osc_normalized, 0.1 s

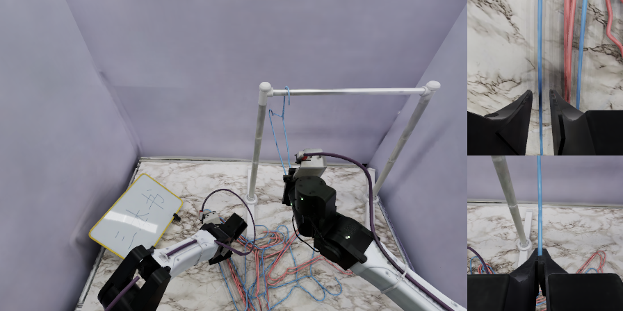R 372 -88 371, 98 4 -20, 4 -100 0, 3. L 288 124 34, 39 18 -90, 41 -91 -1, 23. Camera -47 62 896, 69 1 -72, 3 -100 1

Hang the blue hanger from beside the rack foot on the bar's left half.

[0.000, -0.001, 0.002, 0.000, -0.005, 0.002, 1.00, 0.000, 0.000, 0.000, 0.000, 0.000, 0.000, 0.57]
